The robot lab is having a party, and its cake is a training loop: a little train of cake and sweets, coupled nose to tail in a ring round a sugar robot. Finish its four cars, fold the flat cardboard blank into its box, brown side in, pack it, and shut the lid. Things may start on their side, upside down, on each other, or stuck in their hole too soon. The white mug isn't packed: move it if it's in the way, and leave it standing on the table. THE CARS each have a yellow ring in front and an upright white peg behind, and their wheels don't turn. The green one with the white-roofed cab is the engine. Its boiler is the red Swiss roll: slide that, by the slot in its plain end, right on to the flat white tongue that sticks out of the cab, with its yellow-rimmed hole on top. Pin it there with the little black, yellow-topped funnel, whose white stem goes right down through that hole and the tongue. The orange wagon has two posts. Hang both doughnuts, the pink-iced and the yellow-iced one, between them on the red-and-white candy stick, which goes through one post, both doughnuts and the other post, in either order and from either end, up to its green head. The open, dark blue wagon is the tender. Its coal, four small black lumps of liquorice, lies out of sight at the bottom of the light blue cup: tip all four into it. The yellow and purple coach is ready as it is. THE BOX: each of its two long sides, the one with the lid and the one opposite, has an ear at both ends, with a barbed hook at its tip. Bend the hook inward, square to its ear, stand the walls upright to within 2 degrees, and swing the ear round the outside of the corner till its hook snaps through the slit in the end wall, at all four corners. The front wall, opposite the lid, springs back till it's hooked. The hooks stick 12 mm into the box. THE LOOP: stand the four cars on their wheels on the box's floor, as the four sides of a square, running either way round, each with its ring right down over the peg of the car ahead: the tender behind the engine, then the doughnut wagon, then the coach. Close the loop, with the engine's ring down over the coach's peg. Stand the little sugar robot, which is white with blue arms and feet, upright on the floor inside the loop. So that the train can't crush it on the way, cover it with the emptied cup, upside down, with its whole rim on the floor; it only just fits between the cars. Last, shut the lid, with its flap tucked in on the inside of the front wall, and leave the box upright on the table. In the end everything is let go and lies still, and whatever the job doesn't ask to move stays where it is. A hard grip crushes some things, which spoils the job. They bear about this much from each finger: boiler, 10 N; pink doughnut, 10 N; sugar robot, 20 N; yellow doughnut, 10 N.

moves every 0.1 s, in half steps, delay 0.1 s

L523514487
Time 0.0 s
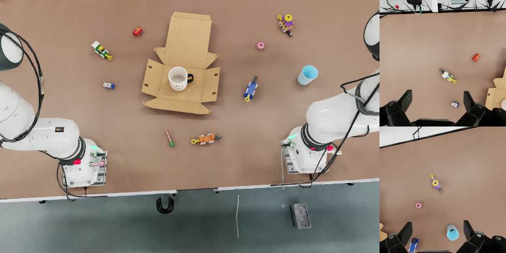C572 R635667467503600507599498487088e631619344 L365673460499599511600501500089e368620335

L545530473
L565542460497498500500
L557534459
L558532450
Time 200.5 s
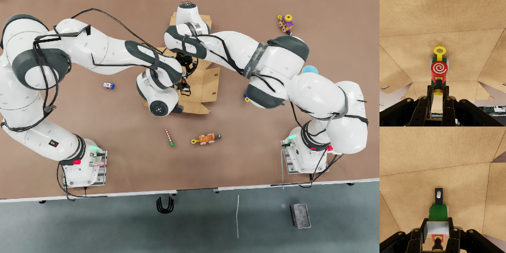C572 R487773402491594467597500476038e562659340 L484767392516571569403499524019e400629338

L502502503
hold
hold
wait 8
L502502499500500500518
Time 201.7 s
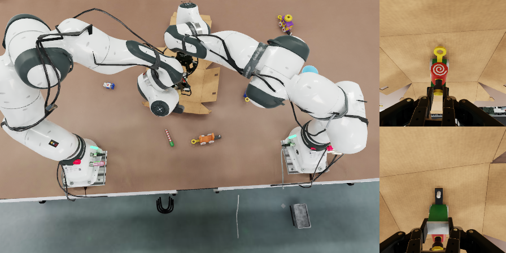C572 R487773403491594467597500476038e562659340 L484767393516571569403499524019e400630340

L502502499500500500518
L502502499500500500518
L503500500500500500508
L505490504
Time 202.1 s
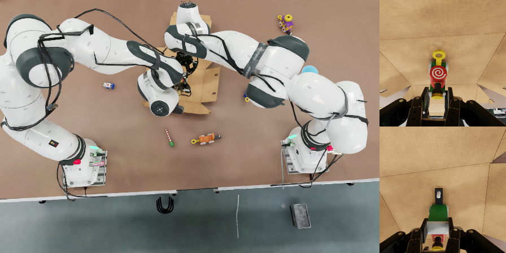C572 R487773403491594467597500476038e562659340 L484769392515572568403499523037e400630340

L506484505
L505482504
L501484502
L500488500
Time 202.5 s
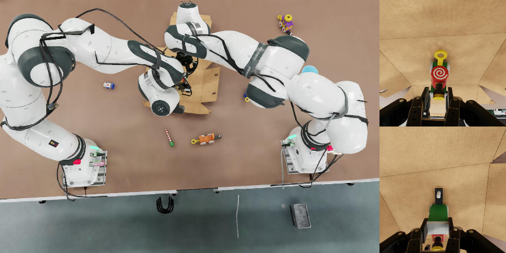C572 R487773403491594467597500476038e562659340 L485769393516571568403499523036e401631341

L499488498
L498488497
L492468481
L488448461
L481430446
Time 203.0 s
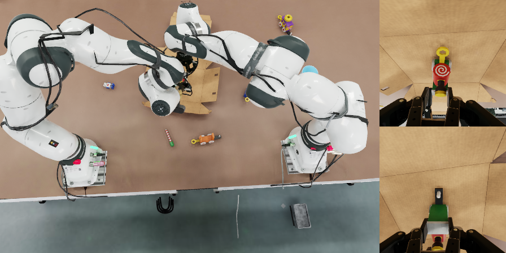C572 R487773403491594467597500476038e562659340 L486767393517571569403500524036e400630339

L471420436
L469438453
L468460472
L471486485
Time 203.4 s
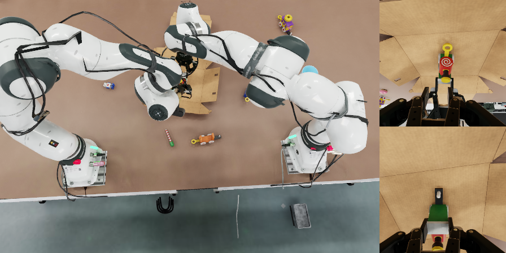C572 R487773403491594467597500476038e562659340 L486757386518569570403501525036e396624330

L475504491495496504500
L481512492494496505500
L485512494492496503500
L489508496495498504500
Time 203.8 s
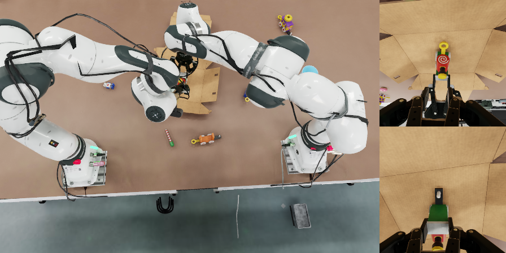C572 R487773403491594467597500476038e562659340 L483755384517569570403500524036e395622327

L494504499
L496502501
L497502502
hold
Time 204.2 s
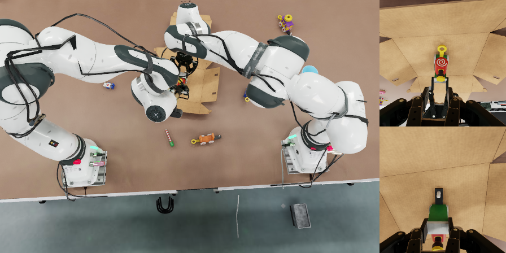C572 R487773403491594467597500476038e562659340 L483756384516570569403499524036e395622327

hold
hold
hold
hold
L495474484497498500540
